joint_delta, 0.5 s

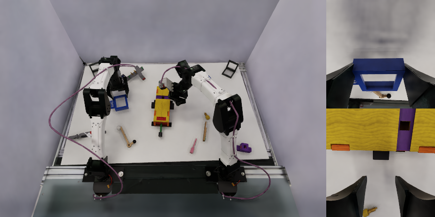R joints 27 119 107 -64 -24 -60, 376 -73 118, 3 46 -89, 100 -2 2, 49. L joints -4 145 136 -82 0 -17, 451 269 45, 0 0 -100, 24 -97 0, 78. Camera -184 -1 961, 51 1 -86, 0 -100 -1

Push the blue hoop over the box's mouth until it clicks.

R500500500500500500501 L500500513488500500460
